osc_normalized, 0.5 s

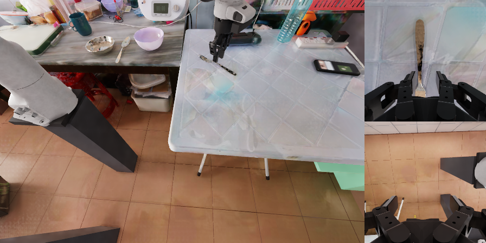R 321 -252 299, -5 1 -100, -100 4 5, 85. L 624 515 61, 0 -1 -100, -64 -77 1, 34. Camera 521 -70 441, -7 54 -84, 100 7 -3

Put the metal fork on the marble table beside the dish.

[0.000, 0.000, 0.000, 0.000, 0.000, 0.000, -1.00, 0.000, -0.001, 0.000, 0.000, 0.000, 0.000, 0.19]
